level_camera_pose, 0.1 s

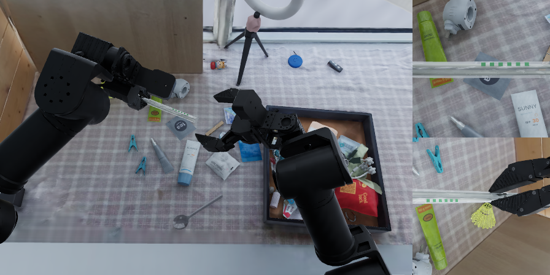R 2 683 376, -74 54 40, 41 -12 91, 108. L -152 664 417, 6 95 31, -37 31 -88, 12. Camera 863, 1 91 42, 100 -2 0
R500671344426554540541488591108 L462666354506595531463531412012

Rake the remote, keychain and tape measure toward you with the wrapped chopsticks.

R494672343427556538536484592108 L462666354506595531463531412000
